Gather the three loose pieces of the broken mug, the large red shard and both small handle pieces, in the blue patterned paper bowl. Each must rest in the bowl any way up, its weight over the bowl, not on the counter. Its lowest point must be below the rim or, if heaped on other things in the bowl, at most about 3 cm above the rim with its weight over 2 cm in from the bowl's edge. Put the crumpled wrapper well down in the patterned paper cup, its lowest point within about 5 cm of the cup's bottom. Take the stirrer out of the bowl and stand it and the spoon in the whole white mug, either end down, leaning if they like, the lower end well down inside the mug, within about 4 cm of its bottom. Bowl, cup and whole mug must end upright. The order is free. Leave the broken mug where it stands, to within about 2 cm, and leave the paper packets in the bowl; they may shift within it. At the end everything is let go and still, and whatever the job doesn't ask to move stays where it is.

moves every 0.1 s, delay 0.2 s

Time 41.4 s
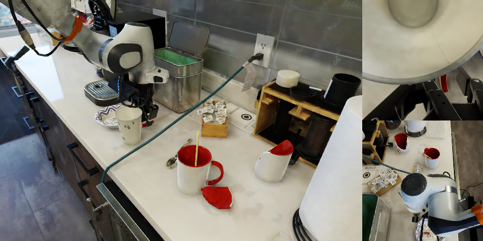C534 R468631442500600500437500577037e397507366

R503506504500501500464
R503506504500501500464
R503506504500501501467
R503505504500502501478
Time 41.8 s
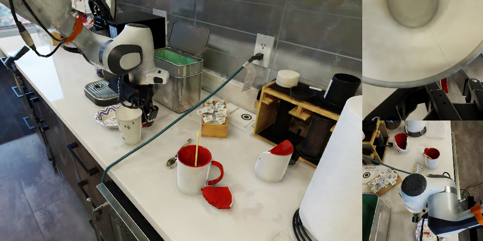C534 R468631442500600500437500577028e397507367

R504504504500501500487
R503503503500501500491
R502503503500501500491
R501503501500501500491
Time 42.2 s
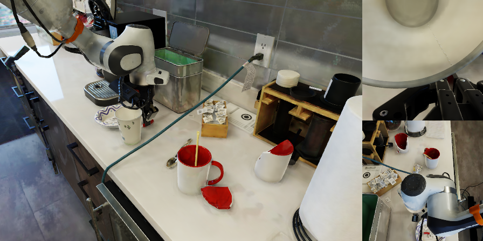C534 R468632443500600500437500578010e397507367

R500503500
R500503500
R499503499
R499503499
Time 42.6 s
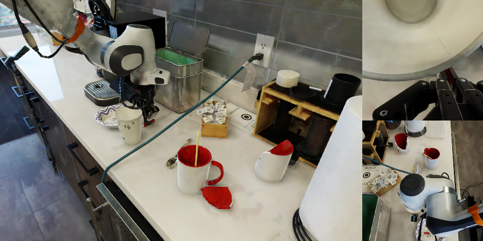C534 R469632443500600501437500578009e397508367

R499503499
R499503499
R499503499
R499503499
R499503499
R499503499
R499503499
R499503499
R499503499
R499503499
R499503499
R499503499
R499503499
R500491499
R501479499499499501491
R490465502499505501491
R479452505498511501491
R456450507498518501491
R437451506498523500491
R425464500498525500491
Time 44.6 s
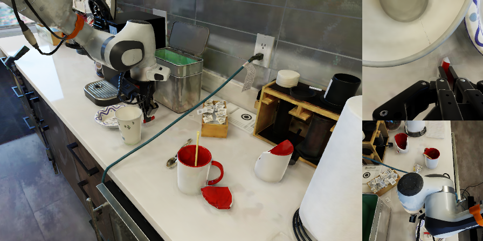C534 R467626446500600501445499584009e395506366

R420476490498526500491
R433489482498522499491
R448497479499519498491
R471507480500511497491
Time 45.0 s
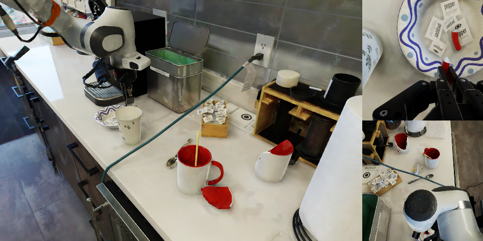C534 R445621451497600500468499595009e388501364

R487515482500506497491
R497514485500502497491
R500511488
R502504492
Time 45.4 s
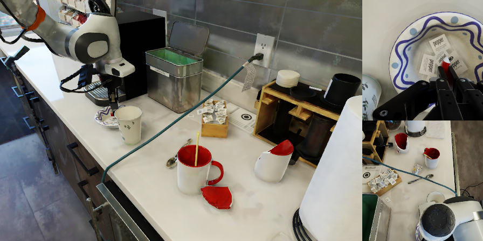C534 R438627448497600500478499598009e385499363

R501498493
R501498493499499498517
R501498493499499498517
R501498493499499498517
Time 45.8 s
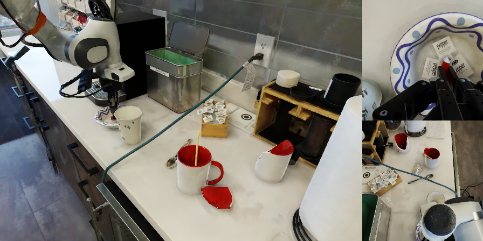C534 R438628448498600501478499598010e385499363

R500497493499499498507
R501495494
R501493496
R499493497
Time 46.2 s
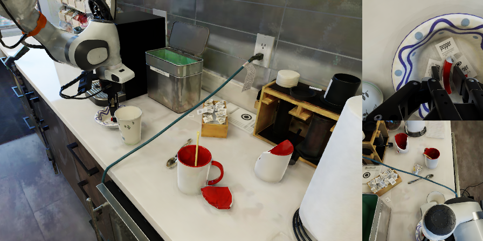C534 R439630447498600500478500598027e385499364

R498493498
R497494498
R498496499
R499498499
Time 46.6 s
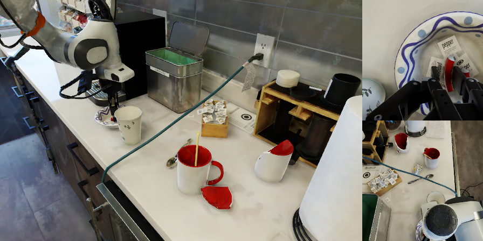C534 R439628446500600500477500597027e384499363

hold
hold
hold
hold
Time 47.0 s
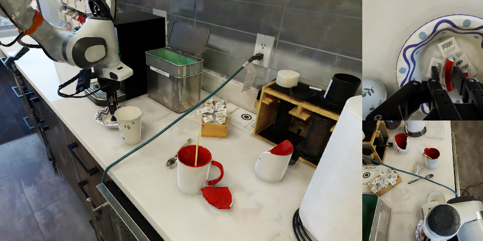C534 R438627446500600500477500597027e384498362

hold
R500486501
R499471501
R509450498499507499500
R518433494498514498500
R532429486498521496524
R541433479498526495524
R548447469499529494520
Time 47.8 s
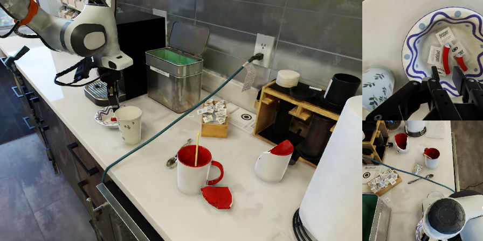C534 R443613445503600500488500599030e382495356

R551460462499531495510
R553474456500531495500
R555482453500531495500
R556491451501530495500
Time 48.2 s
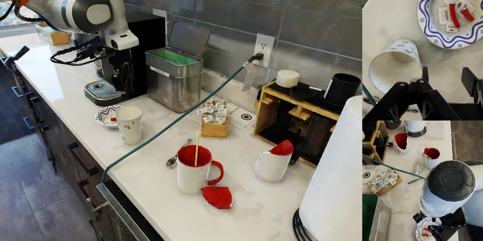C534 R457599437509600499515499599050e380492350

R556496451502530495500
R557502453503529494500
R559506455504529493500
R560514458505528493500
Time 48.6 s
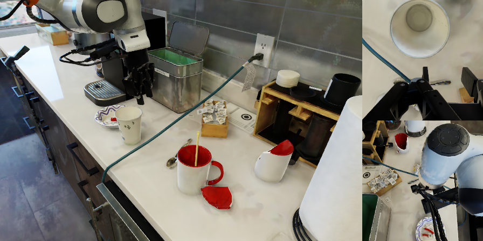C534 R474596421514599496545497589050e382491346

R562522461505528493500
R563534469506528493500
R564544477506528493500
R559555490505525494500
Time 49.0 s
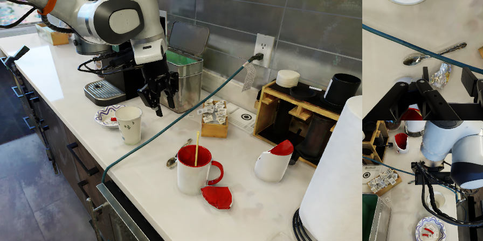C534 R491598406520598496569488572050e386492346

R554562501505521495500
R541557508504513497500
R531549510502507499500
R521532509502503500500
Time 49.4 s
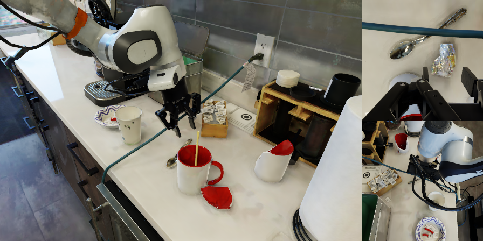C534 R507614400526596494584480551050e395499353

R515516508
R511506508
R509502507
R507502507
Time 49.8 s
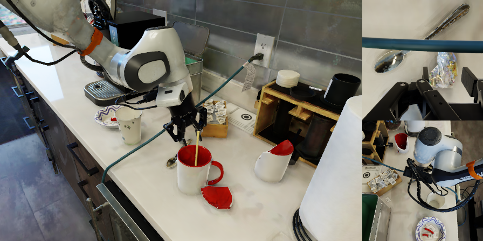C534 R510621400527596493585480550050e399503359

R506504506
R505505505
R504505503
R503504502
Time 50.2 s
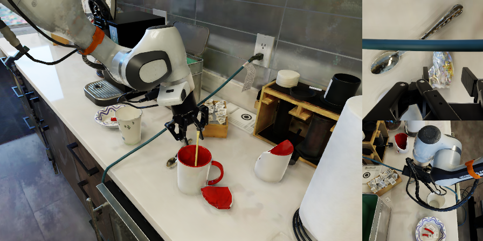C534 R511621401527596495585479548050e400504359

R501502501
hold
hold
R499498499
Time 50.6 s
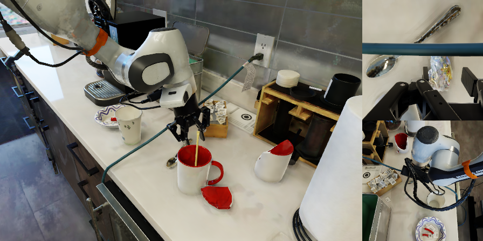C534 R512622402526596495585479548050e401505359

R499498499
R499498499
R499499499
R499499499
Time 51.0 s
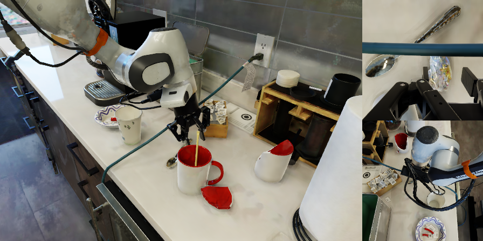C534 R512622402526596495585479549050e401505359

R499499499
R499499499
R500504499
R501508499
R503514499500501500500
R504520499
R506523500
R507524501
R508521502
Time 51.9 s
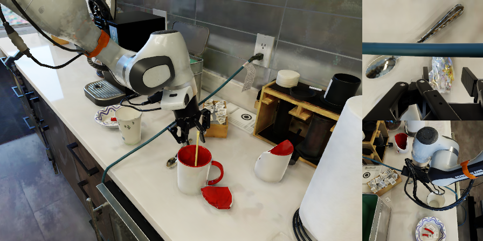C534 R512624401526597495585480548050e402506360

R508517503
R508512503
R507508503
R506506503
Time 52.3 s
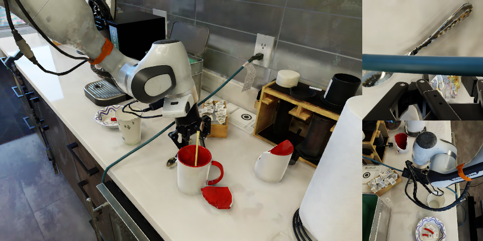C534 R513630401525597495586480548050e404508361

R505504503
R504504503500500499460
R504504503500500499460
R504504503500500499460
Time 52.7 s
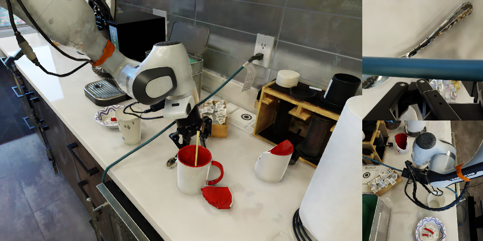C534 R514630401526597495586480548048e405509362

R503504503500500499464
R502503502500500499474
R501502501500500500484
R500501500500500500486
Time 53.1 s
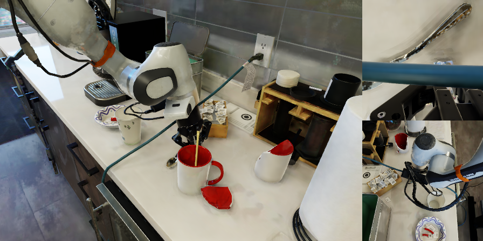C534 R515631402526596495585479548014e405510362

R500501500500500500486
R499501500500500500486
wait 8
R498487500
R497474500
R488457498506501503490
R478441495513501507490
R463433494519501511490
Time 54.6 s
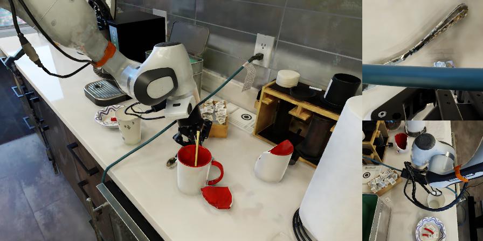C534 R515629403527596496585478548014e404508360

R451429493523501514490
R441433498525500515490
R434438505526500515490
R429447515525500515490
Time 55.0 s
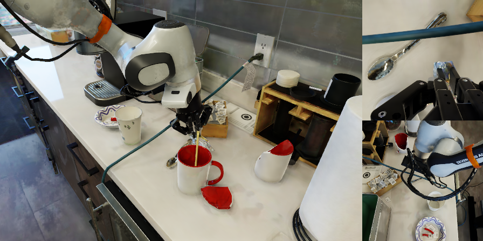C534 R509612403518597516589476539014e399500351

R428453522524500515490
R427459528524500514490
R428463532523500514490
R429466533523500514490
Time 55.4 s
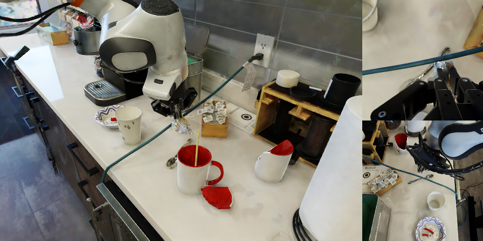C534 R495600409508592538592479532014e390493342

R430467534523499514490
R431468536523499514490
R432468538523499514490
R436469537521499513490
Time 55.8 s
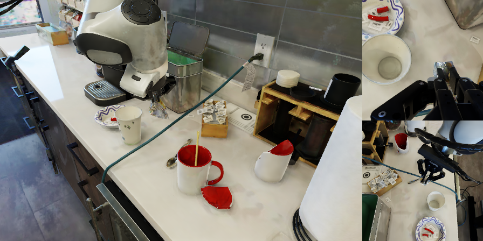C534 R478592421497581558595485526014e383489338

R439470536520499513490
R452485521515499510490
R464500508511499507490
R477503499507499504490
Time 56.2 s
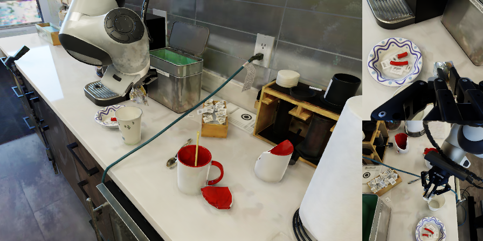C534 R463587433489567573597492522014e378488335

R484500497505498503490
R489493498504498502490
R491490499504498502490
R492489500504498502490
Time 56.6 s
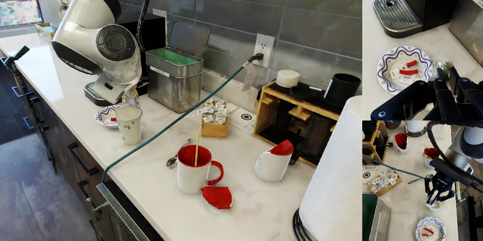C534 R457590434487563576598494521014e377487335

R492489499504498502490
R493490499503498501490
R494492499
R495495500
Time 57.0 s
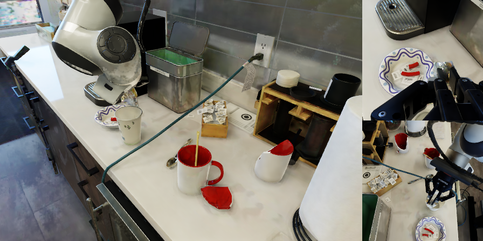C534 R457589434485561578597495522014e377487335

R496498500
R498500500
hold
hold
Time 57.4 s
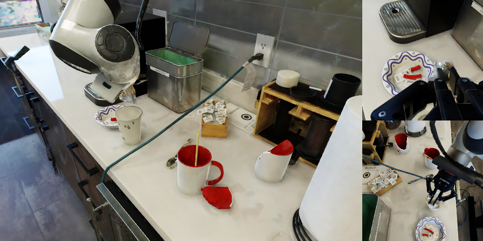C534 R455587434484560578597495523013e376487334

R502501500
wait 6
R501508495
R501515489
R502523485
R502529483
R504531484
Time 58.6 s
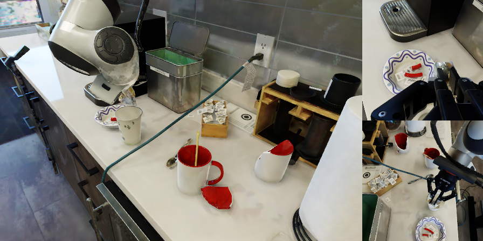C534 R455588432484560578597495523013e376487333

R505532485
R506530488
R506528491
R505525494
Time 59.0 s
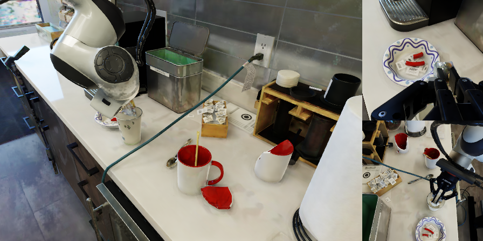C534 R456598427485561578597495523013e379488335

R504522496
R503518497
R503514497
R503509498
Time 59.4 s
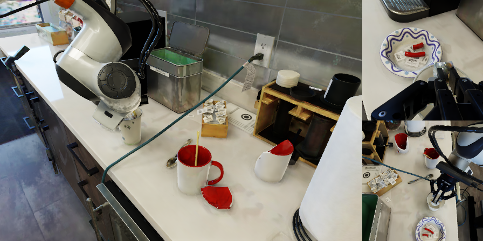C534 R456603426485561578597495523013e382489337

R503506498
R503504499501500500516
R503503499501500500516
R503502499501500500516
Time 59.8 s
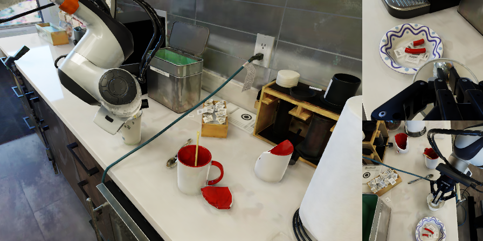C534 R456606425485561578597495523013e383489338

R503502499501500500507
R502502499
R501502500
hold
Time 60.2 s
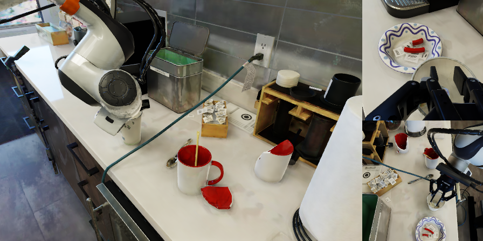C534 R457606425485561578597495523029e384489338

R500500502
R500499502
R501499502
R501499501
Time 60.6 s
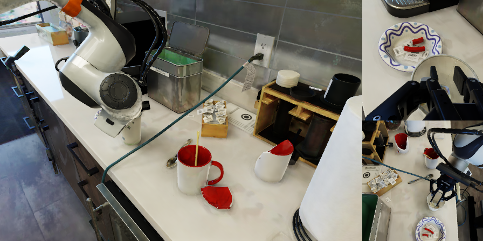C534 R457607425485560578597495523029e384490339

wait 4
R500489493
R500477485501500500500
R511470479496502501500
R519466473491504502500
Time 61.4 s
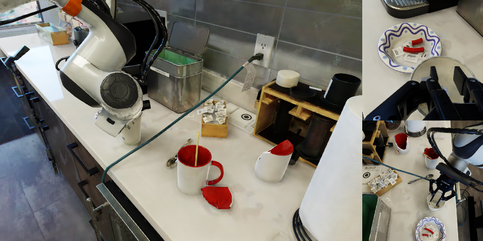C534 R458606425485560579597495523029e384489338

R534474472483508505500
R545484474478512507500
R554496474474515507495
R561506475472517506495
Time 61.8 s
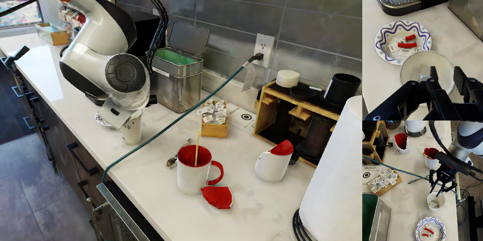C534 R465599418486566574598499519029e382489335

R566513475471519505500
R569517475472520504500
R570515476473520503500
R569511477474520501500
